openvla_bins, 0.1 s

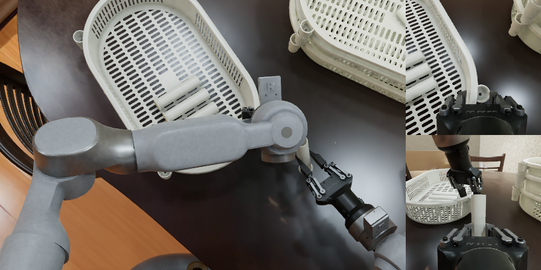R 222 45 1128, -52 -67 53, 82 -56 11, 26. L 130 -57 1173, 0 -16 99, 100 -7 -2, 42. Camera 1194, 0 -23 -97

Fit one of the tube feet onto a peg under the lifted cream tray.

128 128 128 128 128 128 0 129 131 127 126 128 131 0
